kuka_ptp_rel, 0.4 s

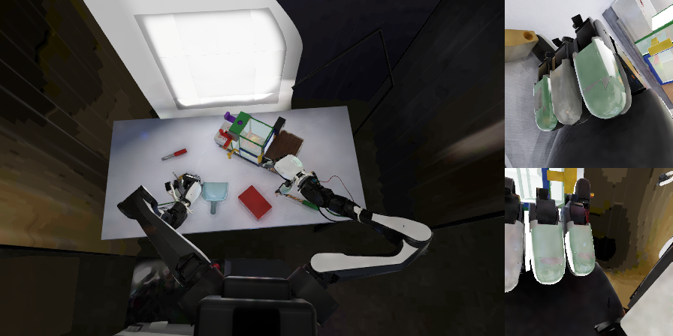R joints -28 -38 30 36 23 -89, 343 -70 175, -23 81 -54, -89 -40 -22, 96, tips 38 137 77, 43 12 85, 24 79 11, 36 79 -5, 51 78 -21. L joints 88 -67 64 -17 -75 156, 392 350 18, 66 47 -59, 58 -82 0, 41, tips 20 -109 69, 21 -40 72, 16 -78 7, 32 -76 -5, 50 -74 -17. Camera 6 18 1191, 35 0 -94, 1 -100 1

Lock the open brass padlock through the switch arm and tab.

L: PTP_REL {A1 -0.12, A2 6.00, A3 -5.57, A4 0.12, A5 0.27, A6 -0.42}
L: GRIP(0.0)
